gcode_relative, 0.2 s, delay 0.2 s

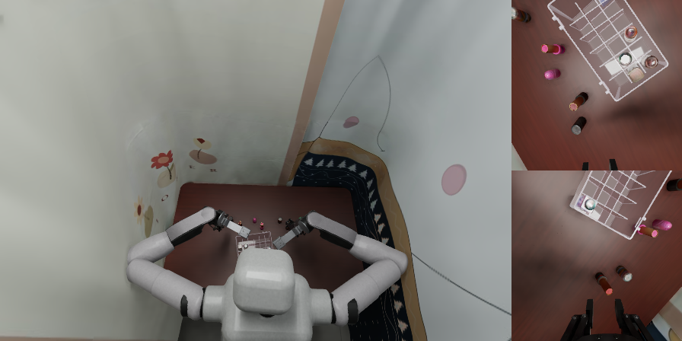R 360 -117 156, 23 18 -96, 74 61 29, 26. L 376 204 157, 25 -4 -97, -88 40 -24, 26. Camera -82 31 1380, 53 2 -85, 4 -100 0

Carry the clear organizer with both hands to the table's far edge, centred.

T1 G91 G1 X-7.2 Y13.1 Z-3.0 A-1.7 B-0.4 C8.1 S24.9
T2 G91 G1 X-8.7 Y-7.4 Z-2.6 A2.1 B0.0 C-7.3 S25.7
